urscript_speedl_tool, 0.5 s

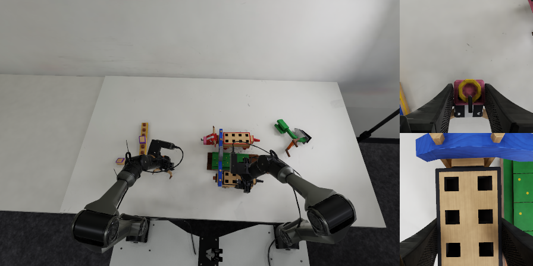R 157 930 281, -34 94 2, 7 0 100, 63. L -166 907 364, 26 87 42, 94 -13 -31, 35. Camera 996, -1 88 48, 100 1 0

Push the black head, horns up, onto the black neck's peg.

speedl(in_tool([0.000, 0.000, 0.000, 0.00, 0.00, 0.00]), a=5) # right
rq_move(198) # right
speedl(in_tool([-0.037, 0.048, -0.003, -0.22, -0.17, -0.64]), a=5) # left
rq_move(255) # left
